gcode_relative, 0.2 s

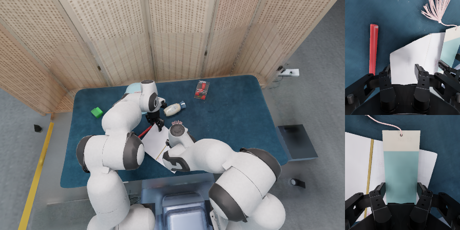R 366 7 41, -2 -2 -100, -44 -90 3, 62. L 503 128 73, -45 -8 -89, -53 -78 34, 45. Camera 76 56 1165, 42 -3 -91, -5 -100 1

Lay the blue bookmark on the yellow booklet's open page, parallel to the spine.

T1 G91 G1 X-8.2 Y5.3 Z-10.9 A-0.2 B0.1 C-6.4 S21.4
T2 G91 G1 X0.0 Y0.0 Z0.0 A0.0 B0.0 C0.0 S45.4
